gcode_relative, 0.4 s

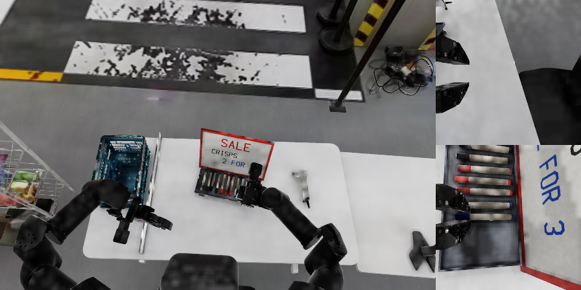R 503 -146 54, 31 10 -95, -20 -96 -17, 10. L 334 167 132, -15 -60 -79, 20 76 -62, 29. Camera 35 -28 1380, 48 0 -88, 2 -100 2

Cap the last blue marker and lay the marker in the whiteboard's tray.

T1 G91 G1 X0.0 Y0.0 Z0.0 A0.0 B0.0 C0.0 S7.7
T2 G91 G1 X-0.5 Y-0.2 Z0.1 A0.0 B0.0 C0.0 S30.1
